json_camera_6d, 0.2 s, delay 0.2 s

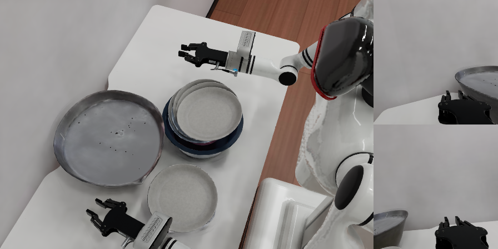R -10 -230 1151, -96 -22 14, 26 -78 56, 22. L -224 207 910, -87 -37 34, 50 -65 57, 27. Camera 1023, 0 -52 -86
{"right": {"position": [-0.010, -0.230, 1.151], "rotation": [0.018, -0.580, -0.815, 0.263, -0.783, 0.563], "gripper": 0.022}, "left": {"position": [-0.224, 0.207, 0.910], "rotation": [-0.008, -0.666, -0.746, 0.501, -0.649, 0.573], "gripper": 0.027}}

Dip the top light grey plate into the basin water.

{"right": {"position": [0.037, -0.217, 1.100], "rotation": [-0.103, -0.882, -0.460, 0.167, -0.471, 0.866], "gripper": 0.018}, "left": {"position": [-0.193, 0.168, 0.870], "rotation": [0.221, -0.834, -0.506, 0.743, -0.192, 0.642], "gripper": 0.026}}
